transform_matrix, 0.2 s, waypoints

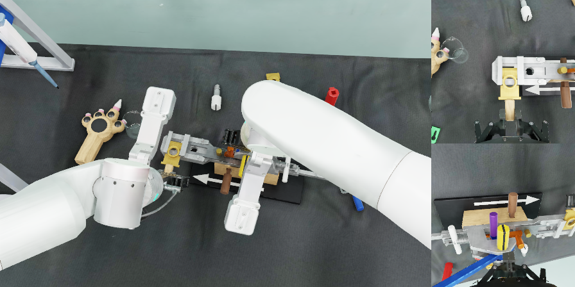R 550 26 128, 30 12 -95, 8 98 16, 0. L 504 162 82, 48 -9 -87, -14 -99 2, 14. Camera 141 45 955, 45 4 -89, 8 -100 0
right matrix: -0.950 0.083 0.300 0.550 0.125 0.984 0.125 0.026 -0.285 0.156 -0.946 0.128; gripper: 0.000
left matrix: 0.866 -0.144 0.478 0.504 -0.114 -0.989 -0.090 0.162 0.486 0.023 -0.874 0.082; gripper: 0.014

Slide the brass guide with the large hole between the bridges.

right matrix: -0.953 0.080 0.293 0.547 0.121 0.985 0.125 0.027 -0.279 0.154 -0.948 0.124
left matrix: 0.867 -0.143 0.477 0.506 -0.112 -0.989 -0.092 0.162 0.485 0.026 -0.874 0.083; gripper: 0.012
